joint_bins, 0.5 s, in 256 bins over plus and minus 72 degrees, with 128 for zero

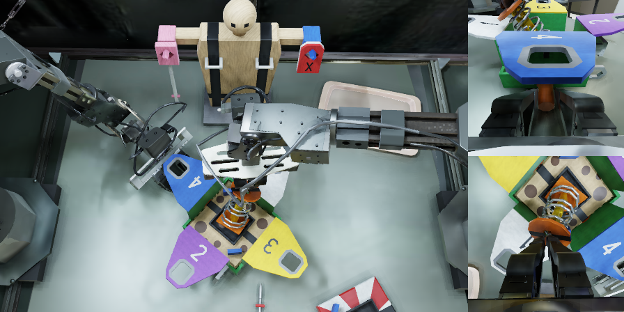R joints -10 26 -13 0 76 75, 69 3 113, 0 0 -100, -11 99 0, 0. L joints 47 30 41 -86 69 159, 85 108 21, -62 -70 -35, -75 66 2, 21. Camera -176 27 808, 40 0 -92, 2 -100 0

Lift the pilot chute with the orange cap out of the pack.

128 128 128 128 128 128 0 128 128 128 128 128 128 0
